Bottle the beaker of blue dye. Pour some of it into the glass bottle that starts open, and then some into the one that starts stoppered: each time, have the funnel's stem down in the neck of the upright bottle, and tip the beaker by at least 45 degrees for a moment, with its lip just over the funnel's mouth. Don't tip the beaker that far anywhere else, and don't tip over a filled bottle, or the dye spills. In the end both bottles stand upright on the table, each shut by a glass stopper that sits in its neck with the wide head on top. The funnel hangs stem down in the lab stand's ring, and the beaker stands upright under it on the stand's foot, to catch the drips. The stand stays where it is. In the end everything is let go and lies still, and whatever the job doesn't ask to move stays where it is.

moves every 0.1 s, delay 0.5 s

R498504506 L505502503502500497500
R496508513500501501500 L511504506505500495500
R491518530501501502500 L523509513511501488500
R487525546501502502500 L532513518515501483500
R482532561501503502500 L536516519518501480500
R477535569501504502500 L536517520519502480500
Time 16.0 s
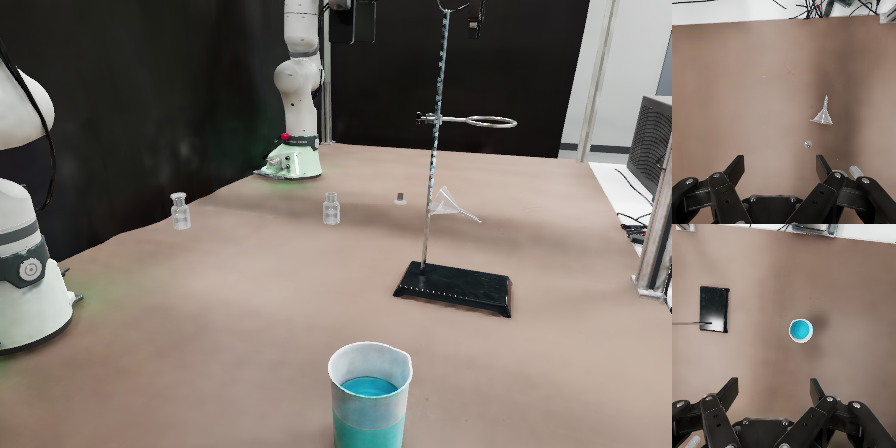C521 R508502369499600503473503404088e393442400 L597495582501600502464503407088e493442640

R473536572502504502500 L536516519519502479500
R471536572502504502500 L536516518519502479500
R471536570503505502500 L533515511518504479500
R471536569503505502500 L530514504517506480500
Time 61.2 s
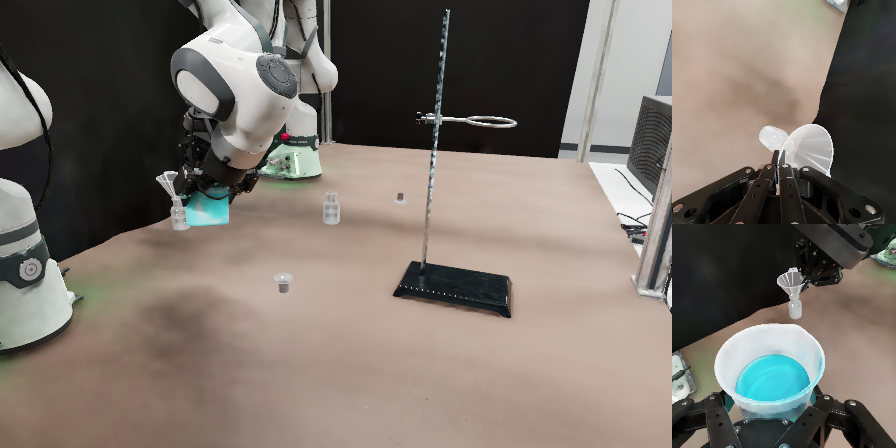C521 R437571460449570550579514560084e386441412 L409578521449586495414449499003e467448613

L500498500
hold
hold
L502500501
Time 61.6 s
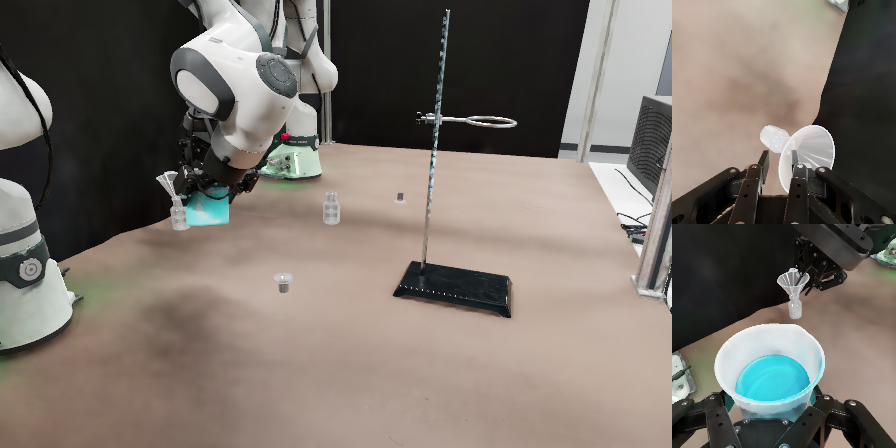C521 R437571460449570550579514560084e386441412 L409579521449586495414449498032e467448613

L502500501
L502500501
L502500501
hold
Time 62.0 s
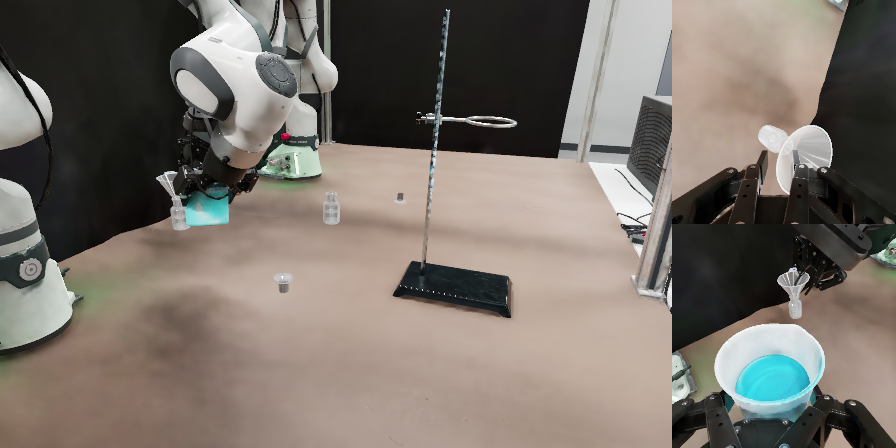C521 R437571460450570550579514560084e385441412 L409578521448585496414448499033e467448612

hold
L506495506501500499500
L512489511502500498500
L518479511502500498500
L522469510
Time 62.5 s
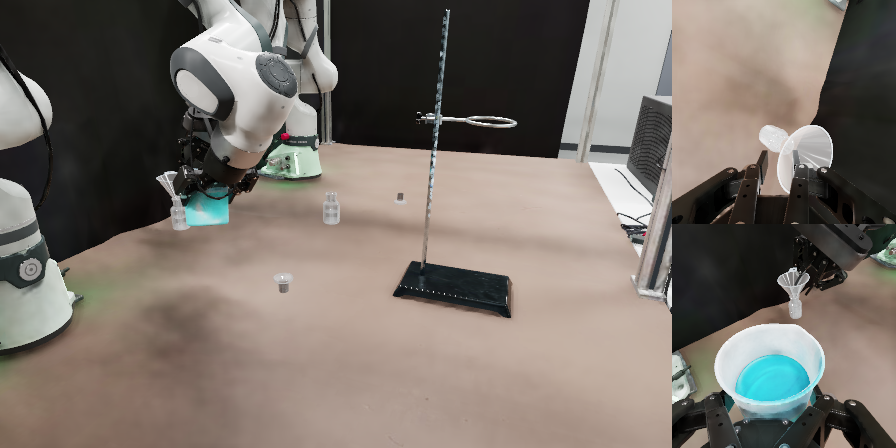C521 R437571460450570550579514560084e385441412 L409578521449586496414449499033e467448612

R497500505500498500490 L526460510
R493500511500496500490 L528455512
R484501523500491500490 L532466530499497499500
R478501533500487500490 L534478548498497499500
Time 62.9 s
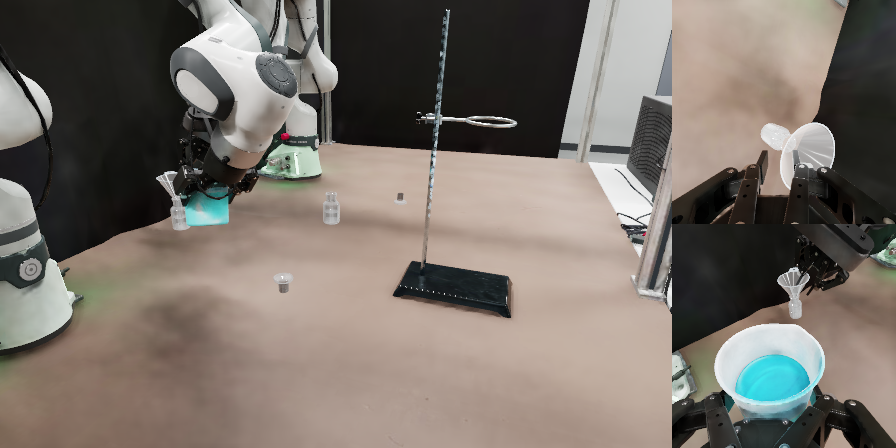C521 R437571460450570550579514560084e385441412 L411578521449586498414449500033e467448613

R473501541500485500490 L535493564498498500500
R473501546500484500490 L533499572497498501500
R475500548501484500490 L531501570497498502500
R477500548501485501490 L529499565497498501500
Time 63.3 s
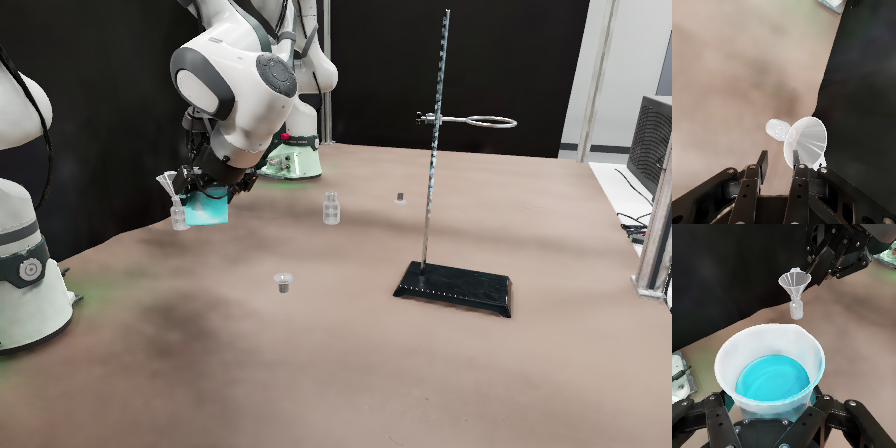C521 R435571462448570548577514562084e385441413 L418566522449586499414449500033e468444623

R482500544502487502490 L524497554497498501500
R486501540502489503490 L519496544497497502500
R492502531503493503490 L513495532496497502500
R497503524503495504490 L508495522496498502500
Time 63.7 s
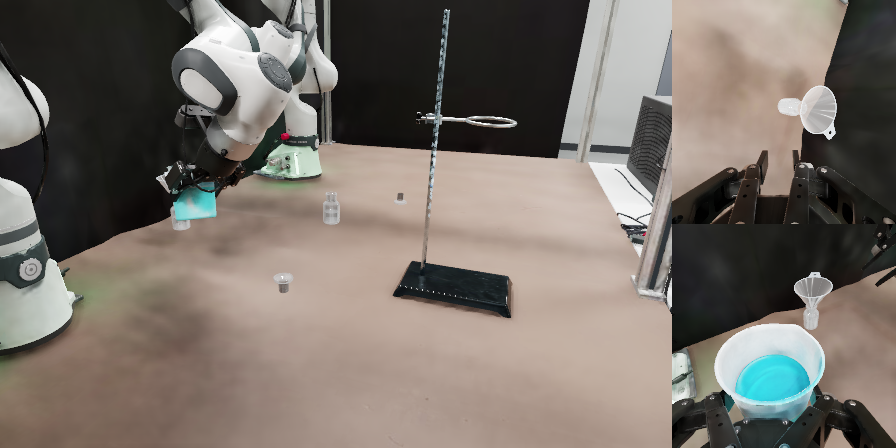C521 R426572471442572538567515573084e384441415 L427566537450586499414450499033e468440635

R502503516502497504490 L504495513496498502500
R504502512502499504490 L500495507497498503500
R506502510502499503490 L499495503497498503500
R506502508501499503490 L498495501497498503500
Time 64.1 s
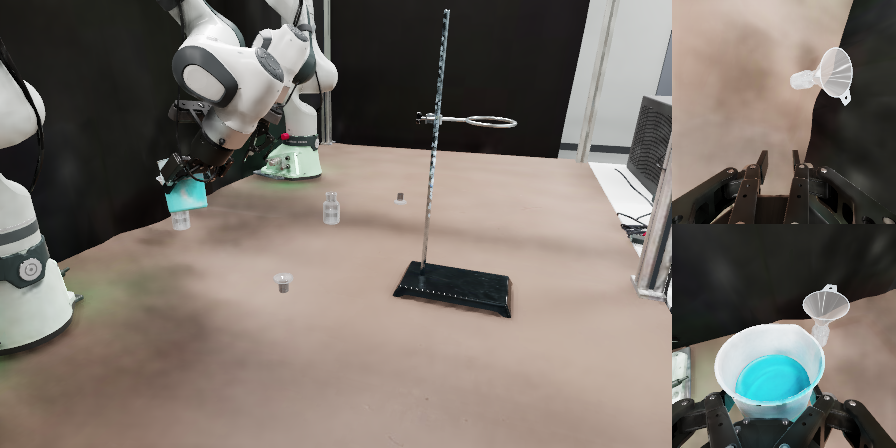C521 R418571482438573529555515582084e383441417 L435567552450587499413450499033e466439649

R505502508 L498495501497498503500
R505502508 L498495501497498503500
R504502507 L499495501497498502500
R502502505 L500496502
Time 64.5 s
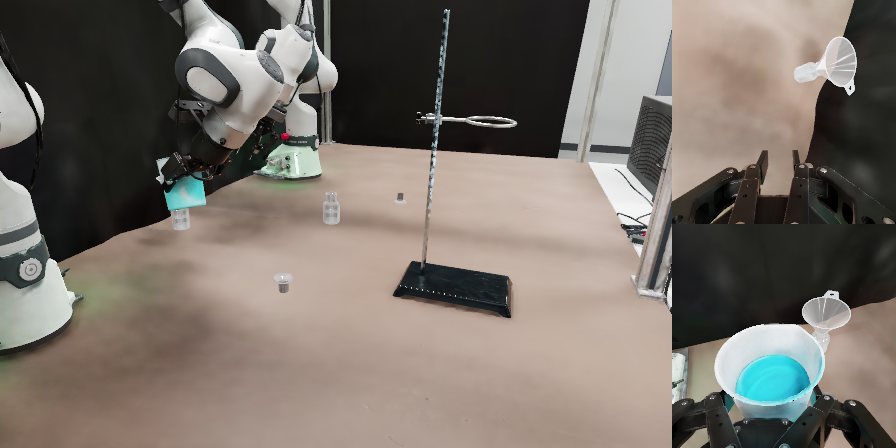C521 R417571485437572528553514584084e386441418 L437567557451587499413451499033e465439654

R501502503 L500497501
hold
hold
R500499498
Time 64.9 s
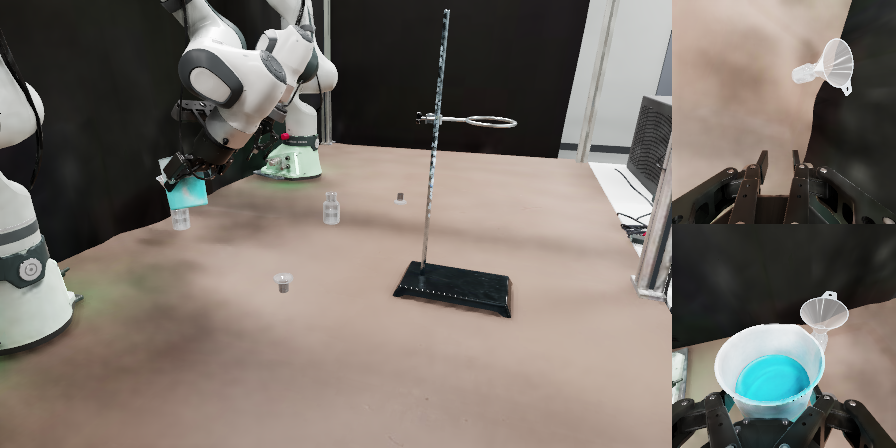C521 R418571486436572528552515584084e388442418 L437567556449586497414449499033e465439655

R500499497 L499502499
R500499497 L499502499
R500499497 L499502499
R500499498 L499502499
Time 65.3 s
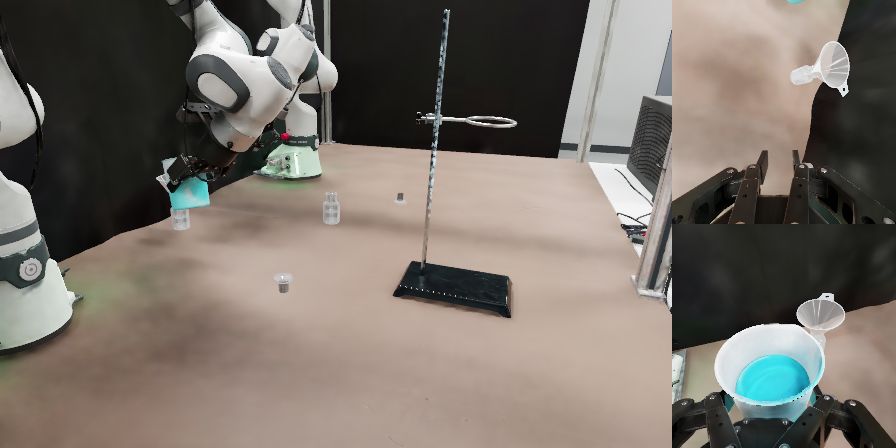C521 R418572488434570528552515584084e392442418 L437566557449586495414449499033e464439658

R499498498 L499502499
R499498498 L499502499
R499498498 L499502499
R499499498 L500502498
R498499498 L500502498
R498500498 L500502498
R497500498 L500502498
R498500498 L500501498
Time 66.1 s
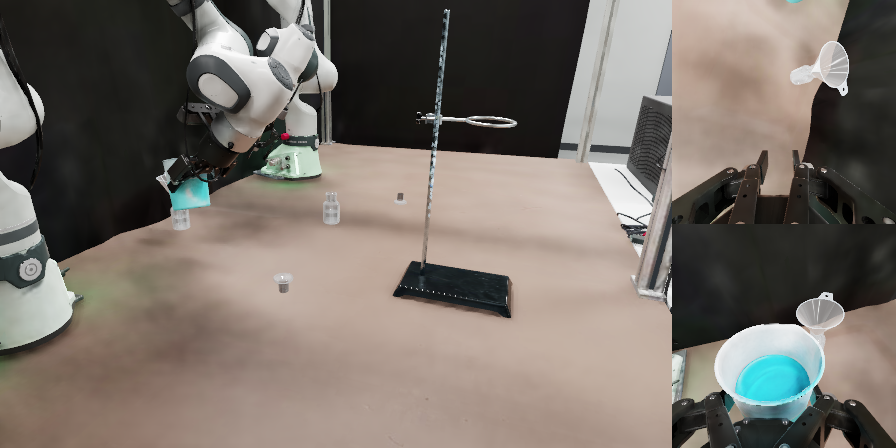C521 R419572488434570528552515584084e392442418 L437566557449586495414449499033e464439658

hold
hold
L499499498
L499498498
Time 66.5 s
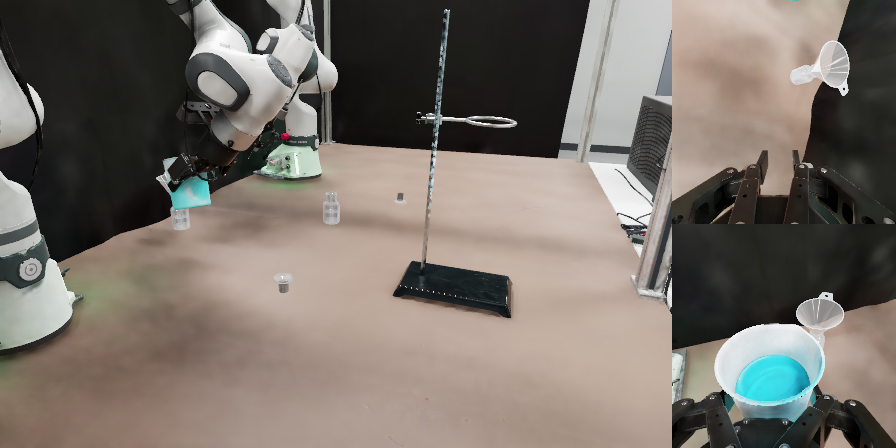C521 R419572487435571528552515584084e391442418 L437566557449586495414449499033e464439658

hold
hold
hold
hold
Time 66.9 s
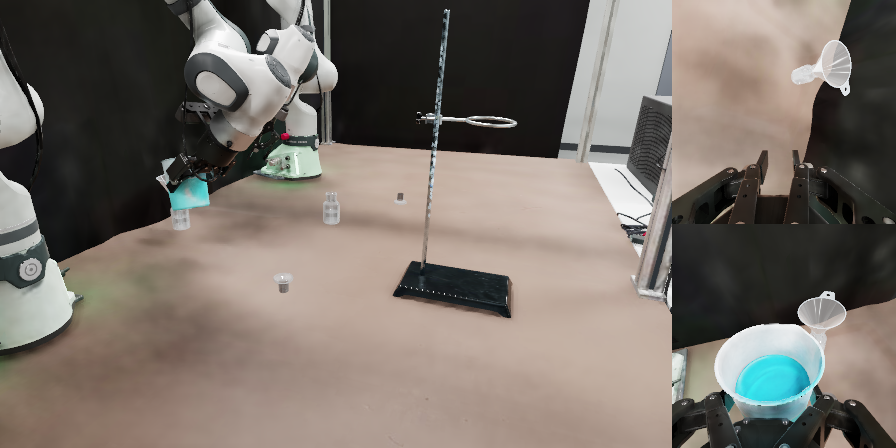C521 R418572487435571527552515584084e391442418 L437566557449586495414449499033e464439657

hold
R498500507498501498490
R495500512496501497490
R489500524491501493490
R485500535486501489490
R484500537483500487490
R485499534481499486490
R492497525481499486490
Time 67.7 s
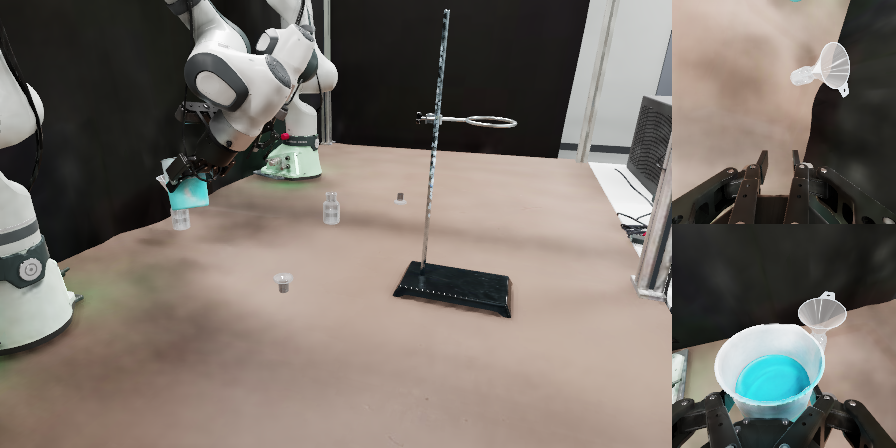C521 R418572487435571527552516584084e390442418 L437566557449586495414449499033e464439657

R498497519481500487490
R502495514482500487490
R504494512483501488490
R503493512483500489490
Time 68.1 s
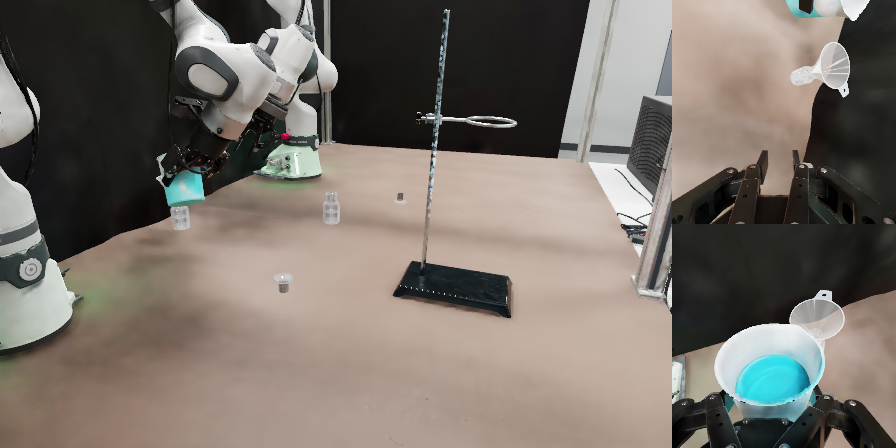C521 R413572495441579517554523581084e386442420 L437566557449586495414449499033e464439657

R501492512483500490490
R501492513483500491490
R500493515484500492490
R500496515489500495490
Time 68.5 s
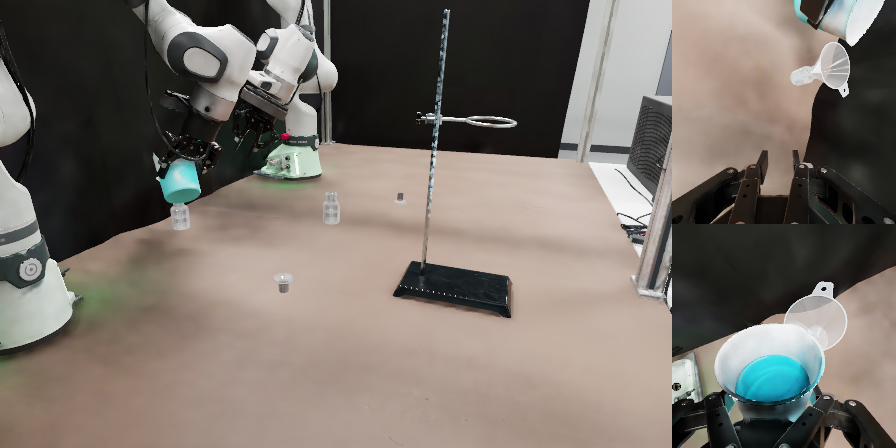C521 R410571499452588498557533575084e383442422 L437566557449586495414449499033e464439657

R500498516493500498490
R500501515497500501490
R501502513
R501503513
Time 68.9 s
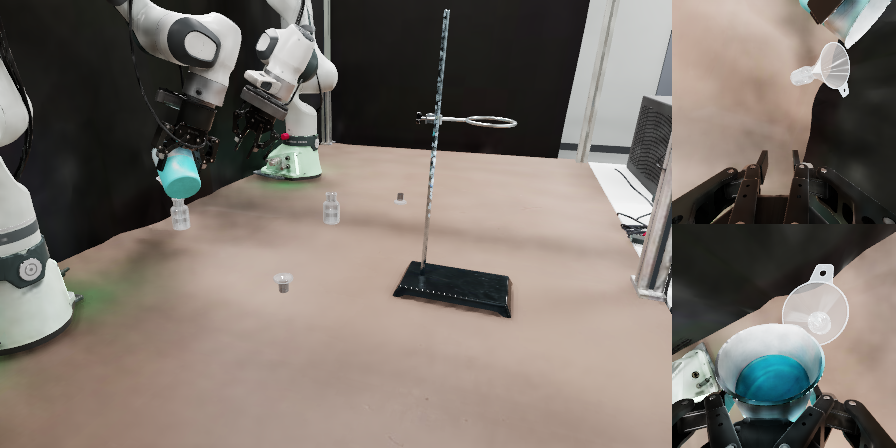C521 R411568498466592480563538567084e382442423 L437566557449586495414449499033e464439657

R500503512
R500503512
R500502512
R500503511
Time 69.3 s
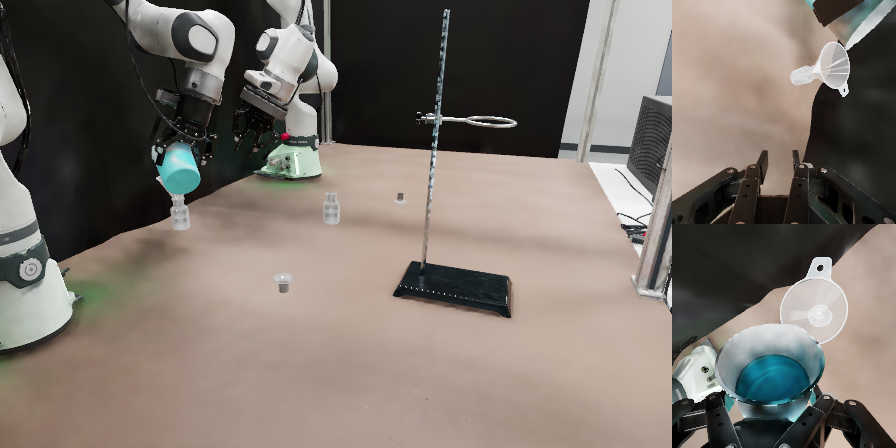C521 R411566499470591472566541563084e385442424 L437566557449586495414449499033e464439657

R499503508
R499505504504499504490
R500506501508500506490
R501508499515499509490
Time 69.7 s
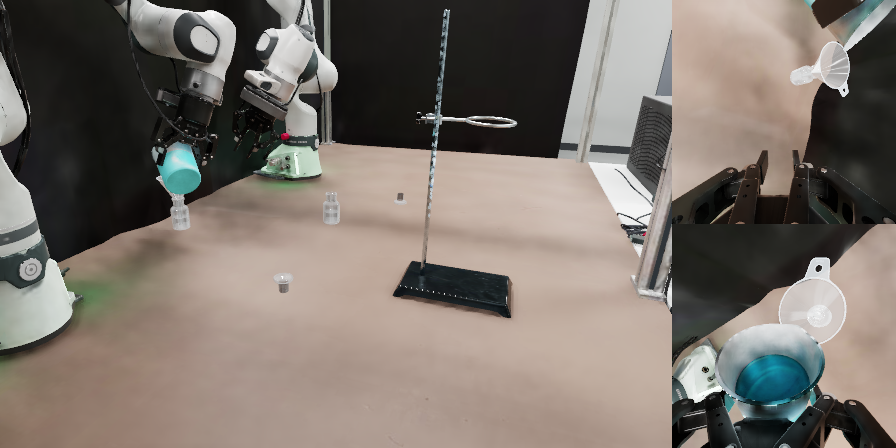C521 R411566499470591472566541563084e387443425 L436566557449586495414449499033e464439657

R500509498521500512490
R500511494525501513490
R502511489526501511490
R506508482526502509490
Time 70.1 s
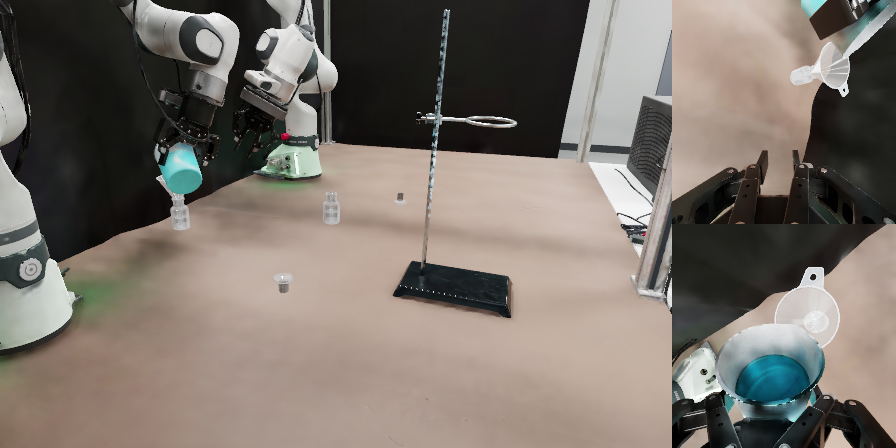C521 R411567502467591473564542564084e391444425 L436566557449586495414449499033e464439657

R509506478526502508490
R516503470527503508490
R521501463528503508490
R533499456525506506490
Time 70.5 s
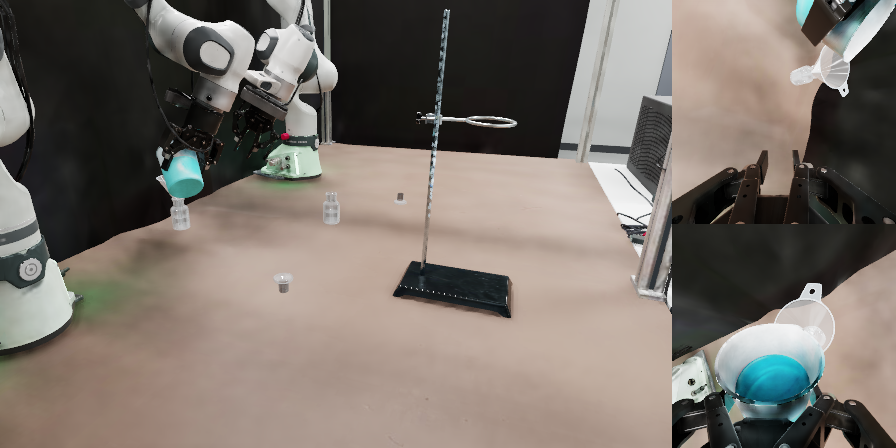C521 R410570504454588488557540572084e392444424 L436566557449586495414449499033e464439657

R541496452522509505490
R554493454517514502490
R563491457514517500490
R570491461512520499490
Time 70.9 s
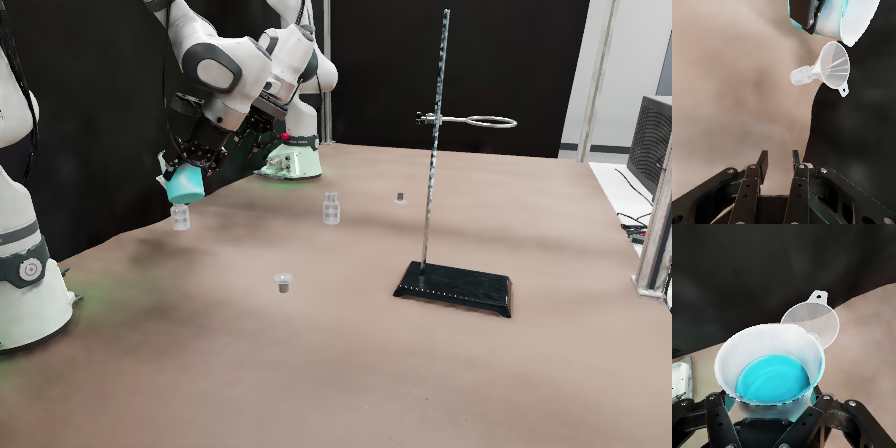C521 R413572499441580510552528581084e392443421 L436566557449586495414449499033e464439657

R574490464511520498490
R578490466510521498490 L498499495
R580490466510520499490 L495498489
R581491465510520499490 L487495473501500499500
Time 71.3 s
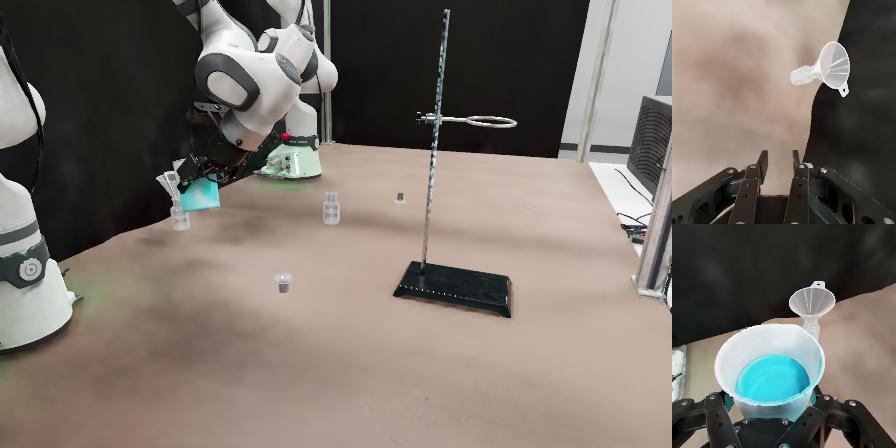C521 R427573485437572528556517581084e395443416 L436566557449586495414449499033e464439657

R581492464510520498490 L480493459
R580494460509520498490 L473493444502501498500
R578495458509520498490 L471494434503502497500
R575498453509520498490 L471497430503502497500
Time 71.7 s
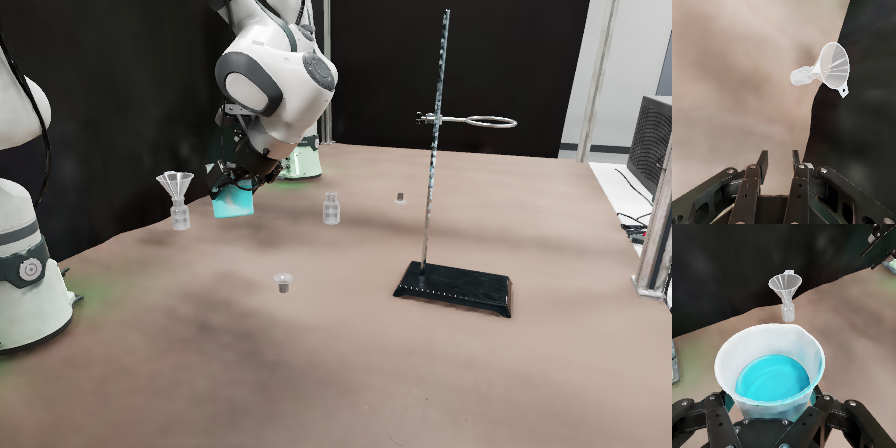C521 R449571472446571545572511569084e401444410 L436566556449586495414449499033e464439656

R573499450510520498490 L471498428502501498500
R571502447510521498490 L473508436
R569503445510522497490 L474517446501501498500
R569503444510522497490 L479527463
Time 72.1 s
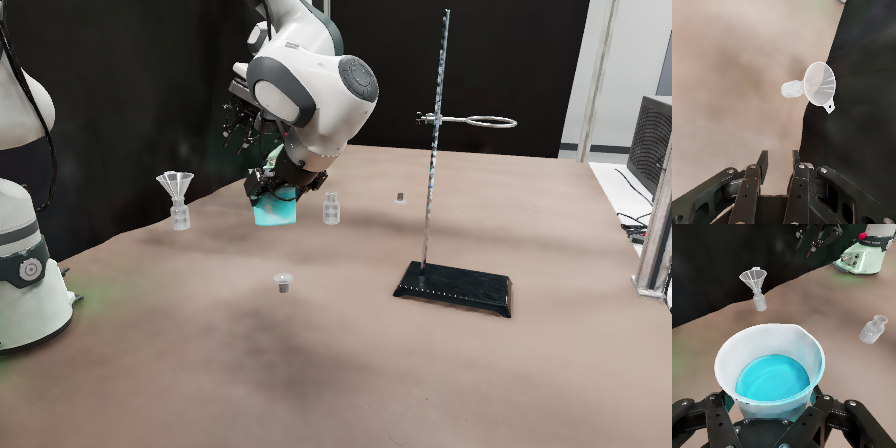C521 R473570458457568559584507553084e411449403 L430561546449586495414449498033e465439650

R570502444510521496490 L482532477
R574500447510521496490 L487529487
R579498451510522496490 L492523493
R586496459509522496490 L496514495
